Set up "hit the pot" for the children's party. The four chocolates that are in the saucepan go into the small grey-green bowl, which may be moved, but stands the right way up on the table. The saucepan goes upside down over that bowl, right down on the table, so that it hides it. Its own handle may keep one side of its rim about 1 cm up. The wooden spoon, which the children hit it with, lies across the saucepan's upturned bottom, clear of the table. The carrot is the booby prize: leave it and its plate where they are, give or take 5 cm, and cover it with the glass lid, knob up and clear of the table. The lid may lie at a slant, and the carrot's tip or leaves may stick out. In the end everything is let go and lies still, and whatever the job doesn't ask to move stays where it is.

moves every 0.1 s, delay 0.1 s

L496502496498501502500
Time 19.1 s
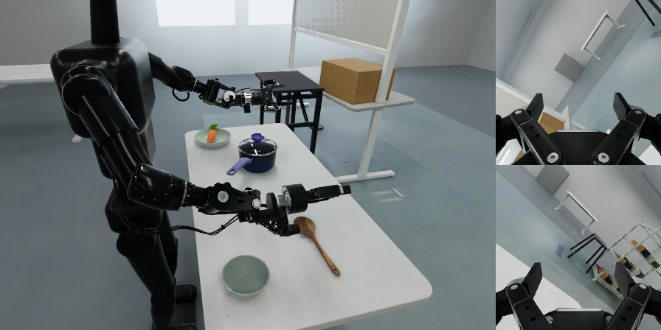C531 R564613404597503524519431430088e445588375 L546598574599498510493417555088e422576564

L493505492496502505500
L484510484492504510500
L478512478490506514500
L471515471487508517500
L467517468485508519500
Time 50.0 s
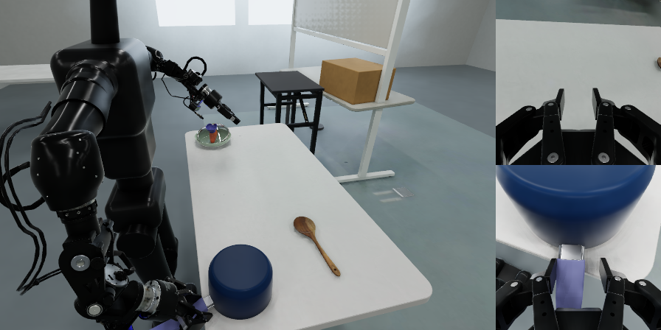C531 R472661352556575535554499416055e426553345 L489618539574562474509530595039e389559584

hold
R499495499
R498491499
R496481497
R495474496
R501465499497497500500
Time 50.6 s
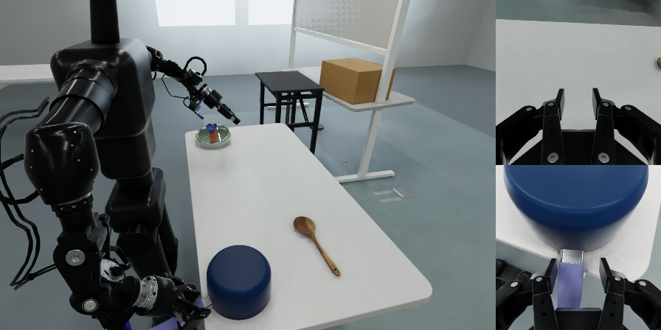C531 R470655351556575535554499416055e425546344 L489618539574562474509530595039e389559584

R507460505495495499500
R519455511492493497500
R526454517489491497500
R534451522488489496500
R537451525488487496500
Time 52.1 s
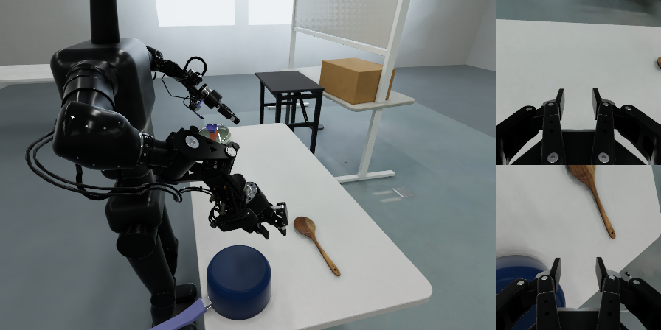C531 R523635388550586510586451486044e443550354 L489618539574562474509530595039e389559584

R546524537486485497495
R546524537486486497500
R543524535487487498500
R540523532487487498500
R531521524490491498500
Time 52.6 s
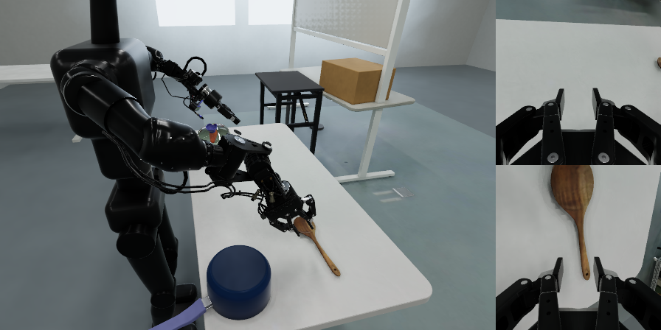C531 R543647402552585502584448517041e460561371 L489618539574562474509530595039e389559584

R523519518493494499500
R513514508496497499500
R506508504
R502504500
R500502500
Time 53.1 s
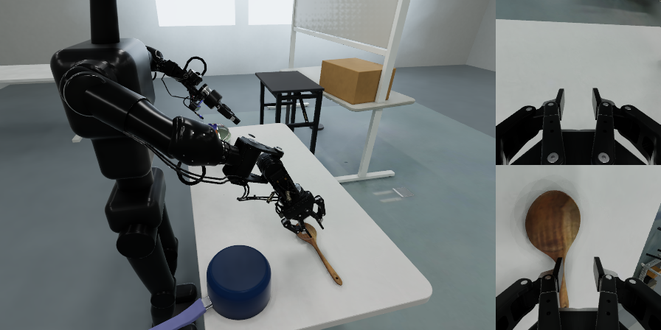C531 R550653407553585499582448524041e466566385 L489618539574562474509530595039e389559584

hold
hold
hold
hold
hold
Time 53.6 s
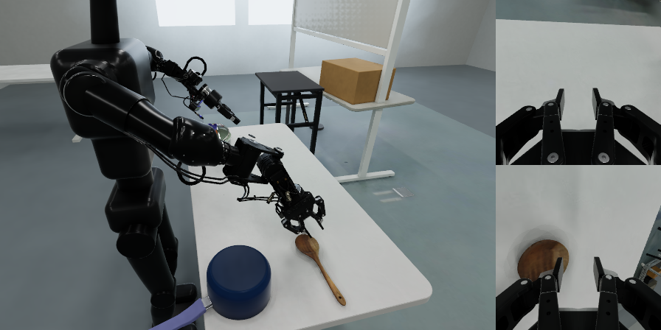C531 R550653407553585499582448524041e466566384 L489618539574562474509530595039e389559584

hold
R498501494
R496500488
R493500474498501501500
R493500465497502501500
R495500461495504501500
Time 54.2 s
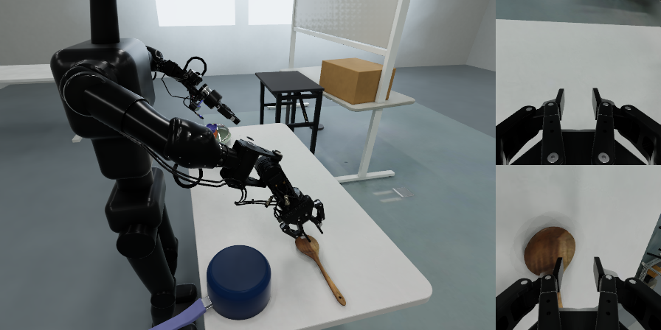C531 R547653398553585497583450525041e465565381 L489618539574562474509530595039e389559584

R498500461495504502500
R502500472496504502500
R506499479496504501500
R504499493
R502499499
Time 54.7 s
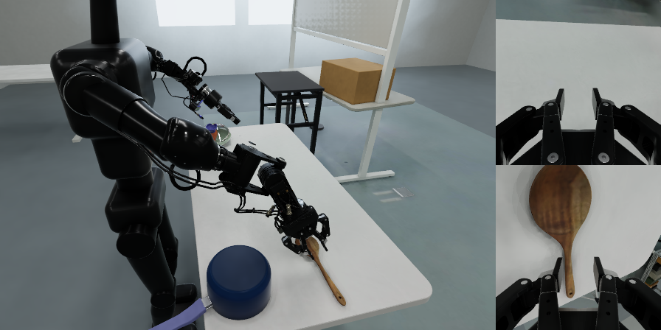C531 R548653386550586488585453523041e464565379 L489618539574562474509530595039e389559584

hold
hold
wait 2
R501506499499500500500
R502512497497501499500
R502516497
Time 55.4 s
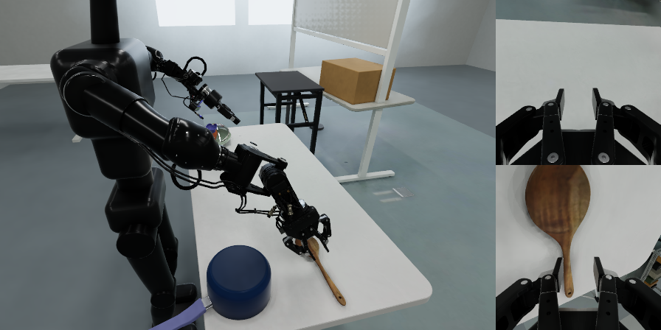C531 R549655385551585486585453524041e465566382 L489618539574562474509530595039e389559584

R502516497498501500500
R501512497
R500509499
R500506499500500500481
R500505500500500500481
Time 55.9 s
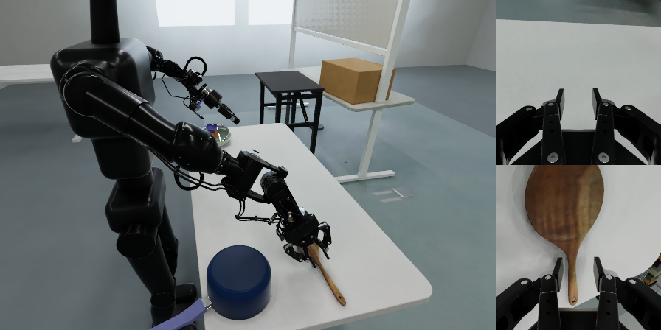C531 R549660384551585484585453524035e465570387 L489618539574562474509530595039e389559584

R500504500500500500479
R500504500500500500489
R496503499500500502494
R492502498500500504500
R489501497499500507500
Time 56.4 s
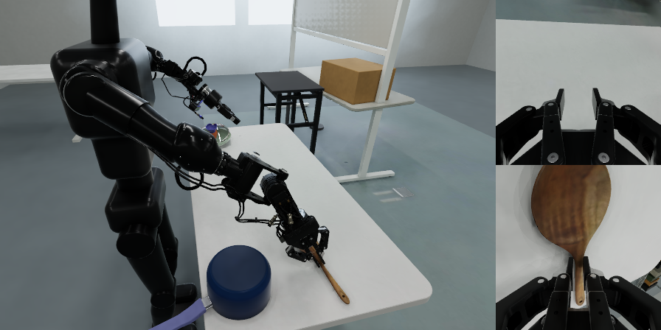C531 R548661384549586485586455524014e465571389 L489618539574562474509530595039e389559584

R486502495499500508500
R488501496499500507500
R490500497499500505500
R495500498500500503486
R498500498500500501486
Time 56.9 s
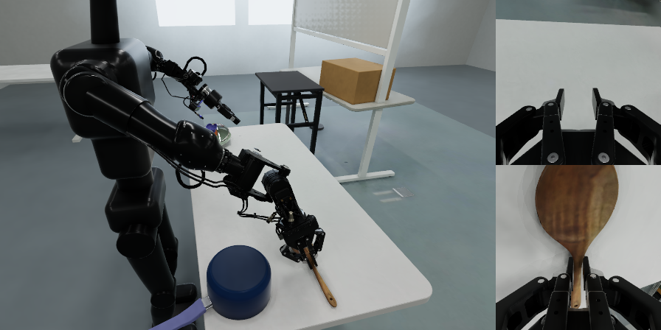C531 R543662383539590483590465525013e466569388 L489618539574562474509530595039e389559584

R500500499500500500488
R500500500500500500488
R500500499500500500488
R500492499
R499485500
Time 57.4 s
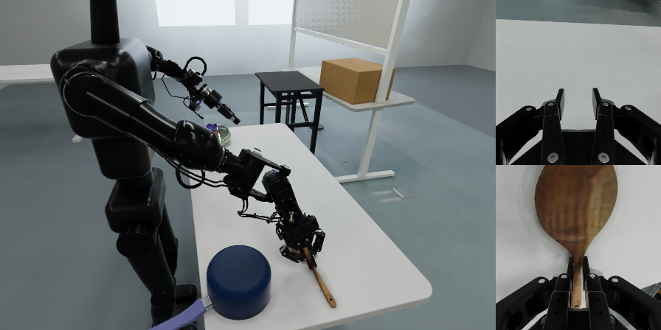C531 R543661383539591484590466525013e466567386 L489618539574562474509530595039e389559584

R499470499e504469479
R498461498e503461477
R501464495
R501474497
R499488500
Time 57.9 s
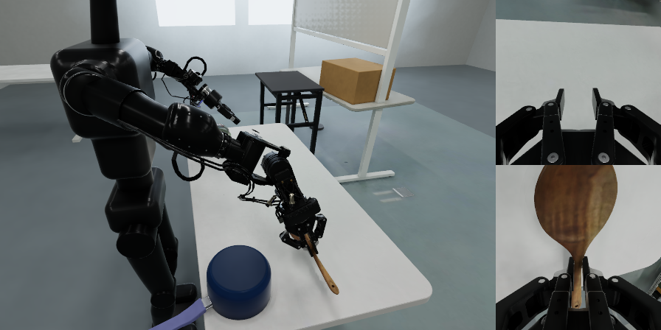C531 R542647383539591484590466525013e466556379 L489618539574562474509530595039e389559584

R500495499
hold
hold
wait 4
R496497495500498500490
R491495490500495500490
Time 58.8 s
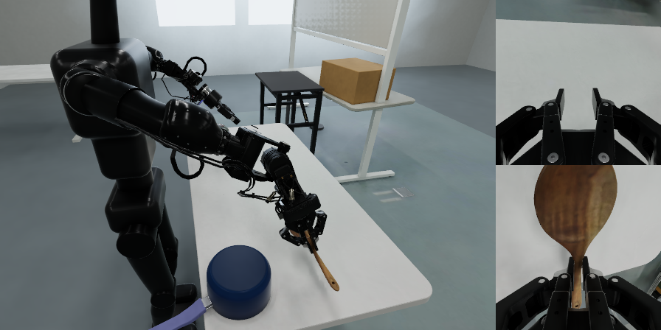C531 R541645382540590484590465527013e464551373 L489618539574562474509530595039e389559584

R481489479500490501490
R472486473500486502490
R464481462499483502490e470464461
R459479458499480502490e463462462
R457477457499480502490
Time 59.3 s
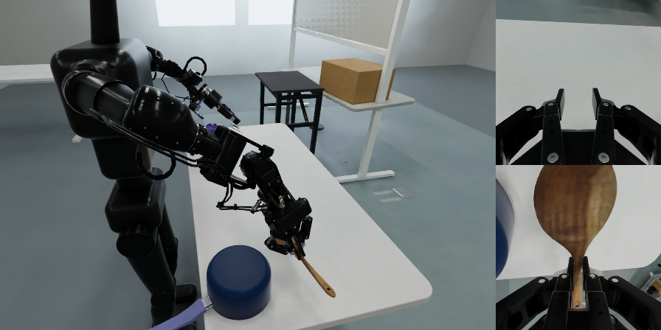C531 R526638368540592494580468551013e453542360 L489618539574562474509530595039e389559584

R457478461500480502490
R457483476500482502490
R458488487500485501490
R463496508501487501490
R466502516500489501490
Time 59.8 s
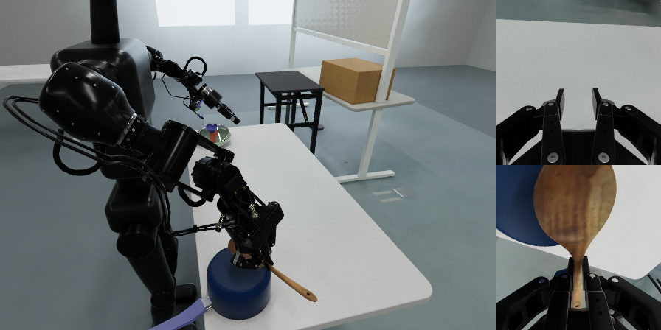C531 R505631358537593505562471573013e435532349 L489618539574562474509530595039e389559584

R476507520501492501490
R483510515501495501490
R491512508
R495513503
R498510501
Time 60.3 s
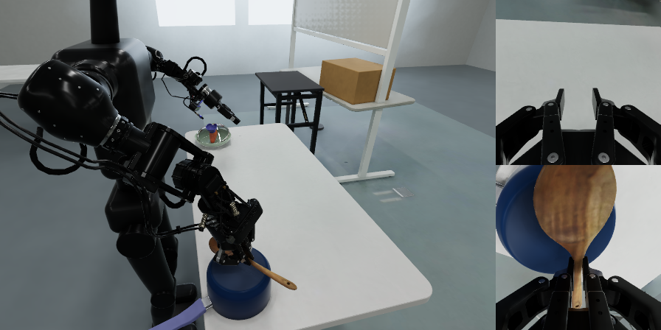C531 R498636365536593509555471578013e432532347 L489618539574562474509530595039e389559584

R499508500
R500504500
hold
hold
hold
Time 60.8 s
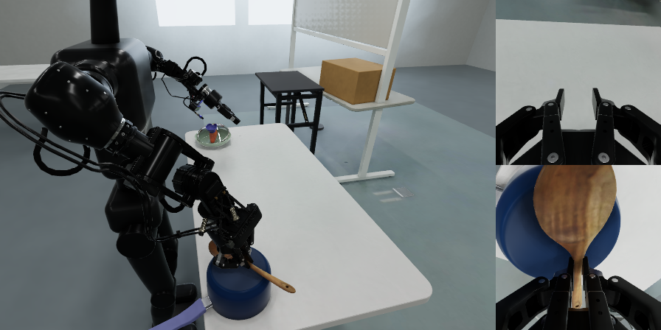C531 R498637365535593509555471578013e433532348 L489618539574562474509530595039e389559584

R501500501500500500514
R502499502500500500509
R503499503500500500518
R503498504500500500511
R502499503500500500507
R501499502
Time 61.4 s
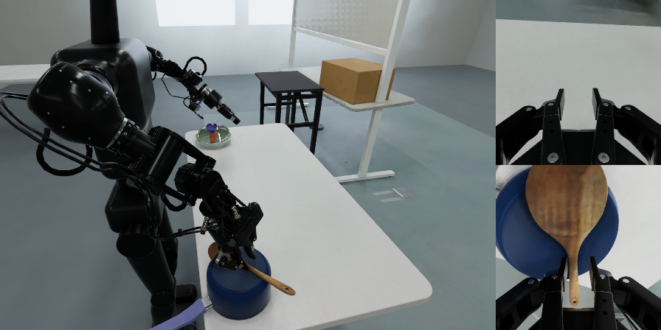C531 R498637365535593509555472578031e433532348 L489618539574562474509530595039e389559584

R500495501
R499491501
R498483498500500499512
R498477496500500499512
R501471485500500499530
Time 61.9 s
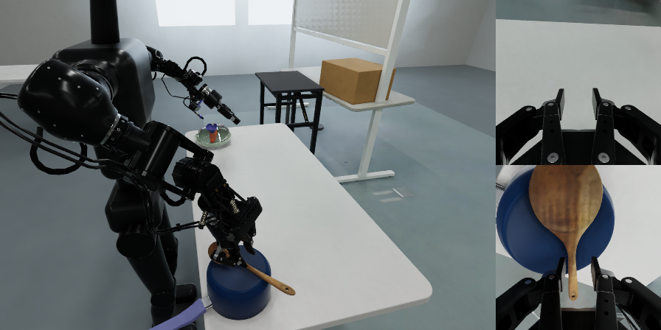C531 R497630364535593509555472579045e429531347 L489618539574562474509530595039e389559584

R504467476501500499524
R511467459500501499537
R515469450500501499525
R516472450500501499516
R514476455
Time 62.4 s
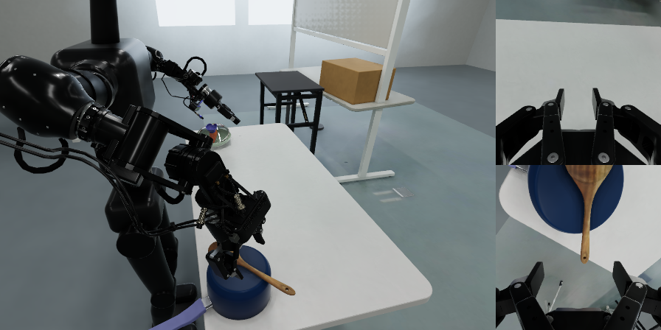C531 R501617346535593510555472579086e424529346 L489618539574562474509530595039e389559584

R511483469
R507489479
R504495492
R502498498
hold
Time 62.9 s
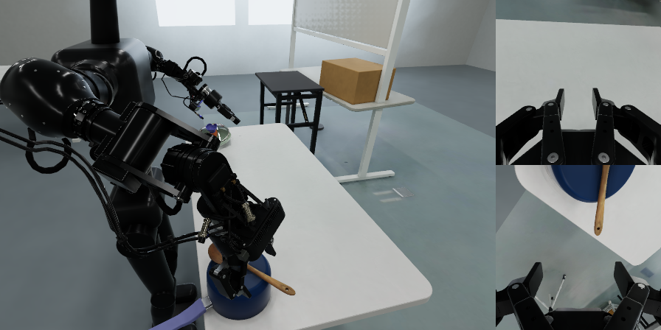C531 R504612336535593509555471578087e427530346 L489618539574562474509530595039e389559584

hold
hold
hold
hold
hold
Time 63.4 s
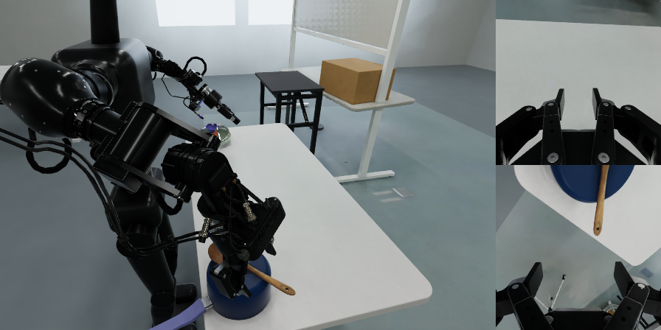C531 R504612336535593509555471578087e427530346 L489618539574562474509530595039e389559584

hold
hold
hold
hold
hold
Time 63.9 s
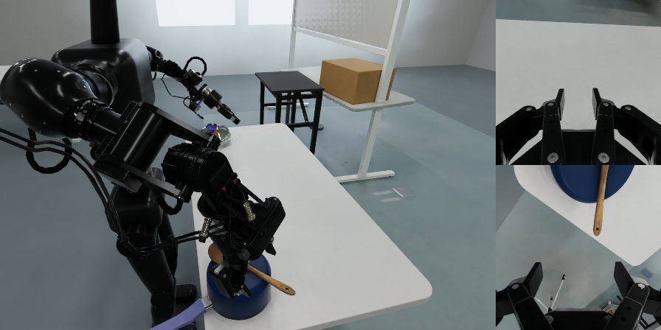C531 R504612336535593509555471578087e427530346 L489618539574562474509530595039e389559584

hold
hold
hold
hold
hold
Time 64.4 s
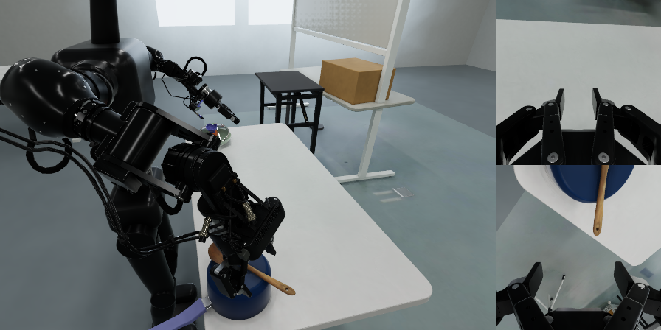C531 R504612336535593509555471578087e427530346 L489618539574562474509530595039e389559584

done
